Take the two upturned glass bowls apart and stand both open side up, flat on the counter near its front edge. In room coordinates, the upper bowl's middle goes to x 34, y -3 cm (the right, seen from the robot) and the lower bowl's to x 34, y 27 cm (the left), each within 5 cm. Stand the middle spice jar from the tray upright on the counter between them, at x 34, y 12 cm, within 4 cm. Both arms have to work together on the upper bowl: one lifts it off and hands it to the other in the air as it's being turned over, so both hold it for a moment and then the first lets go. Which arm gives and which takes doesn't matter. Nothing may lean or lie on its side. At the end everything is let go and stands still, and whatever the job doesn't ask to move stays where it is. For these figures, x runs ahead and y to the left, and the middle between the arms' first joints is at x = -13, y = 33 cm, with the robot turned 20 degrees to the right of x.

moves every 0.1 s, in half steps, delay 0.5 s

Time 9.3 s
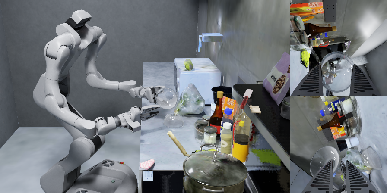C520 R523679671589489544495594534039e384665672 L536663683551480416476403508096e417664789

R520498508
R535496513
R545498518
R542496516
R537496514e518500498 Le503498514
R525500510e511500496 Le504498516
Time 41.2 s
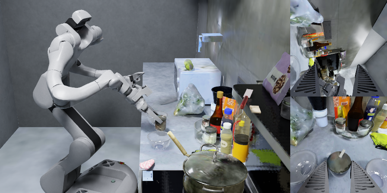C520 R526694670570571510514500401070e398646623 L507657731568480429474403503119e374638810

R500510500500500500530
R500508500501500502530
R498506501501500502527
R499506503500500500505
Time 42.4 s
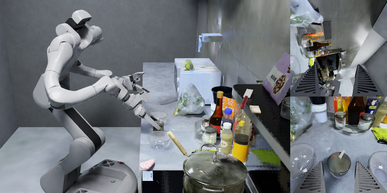C520 R523702671570571510514501401098e392648625 L507657731568480429474403503119e374638810

R459420494500500489522e451478477
R463428497502498487511e444478482
R467444502502498487500
R475464503501500491500
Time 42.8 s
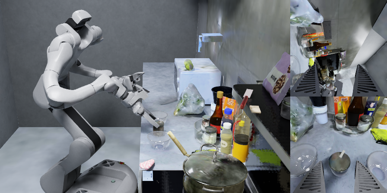C520 R519695670570570510513501401098e389647623 L507657731568480429474403503119e374638810

R485476501502500493500
R495486498
R497496499
hold
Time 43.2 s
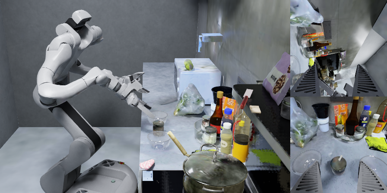C520 R514681669576564511514500401118e383643619 L507657731568480429474403503119e374638810

R502494499
R502496499
R502496499
R501496497
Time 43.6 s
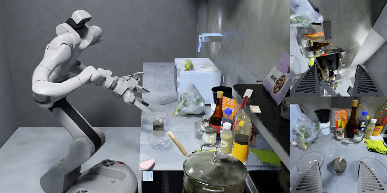C520 R511677669578561511514501401118e377640617 L507657731568480429474403503119e374638810

hold
hold
hold
hold
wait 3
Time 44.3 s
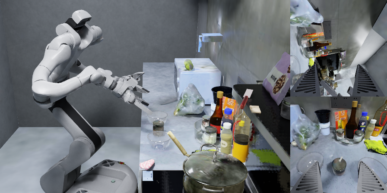C520 R512677669579561511514501401118e377640617 L507657731568480429474403503119e374638810

hold
hold
hold
hold
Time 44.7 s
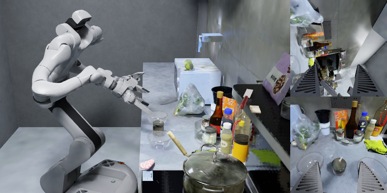C520 R512677669579561511514501401118e377640617 L507657731568480429474403503119e374638810

hold
hold
hold
hold
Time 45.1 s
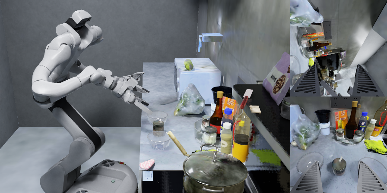C520 R512677669579561511514501401118e377640617 L507657731568480429474403503119e374638810

done
